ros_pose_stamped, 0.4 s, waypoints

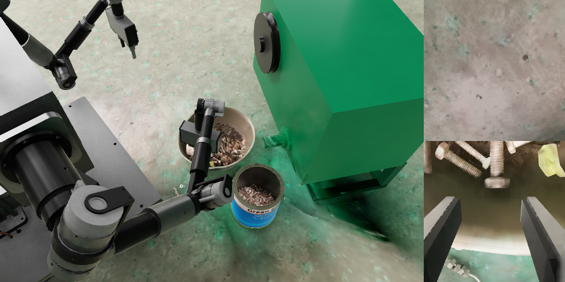R 471 -67 121, -4 -2 -100, 50 -87 0, 30. L 471 422 332, 1 0 -100, 0 -100 0, 82. Camera 47 -680 1294, 35 45 -82, 79 -62 0
right_pose: {position: {x: 0.4707, y: -0.0668, z: 0.1207}, orientation: {x: 0.966, y: 0.258, z: -0.021, w: 0.004}}
right_gripper: {position: 0.0302}
left_pose: {position: {x: 0.4708, y: 0.4221, z: 0.3320}, orientation: {x: -1.000, y: 0.001, z: -0.005, w: 0.002}}
left_gripper: {position: 0.0820}

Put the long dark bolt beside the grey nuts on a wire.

right_pose: {position: {x: 0.4738, y: -0.0730, z: 0.0621}, orientation: {x: 0.966, y: 0.258, z: -0.020, w: 0.002}}
right_gripper: {position: 0.0308}
left_pose: {position: {x: 0.4707, y: 0.4220, z: 0.3318}, orientation: {x: -1.000, y: 0.001, z: -0.005, w: 0.002}}
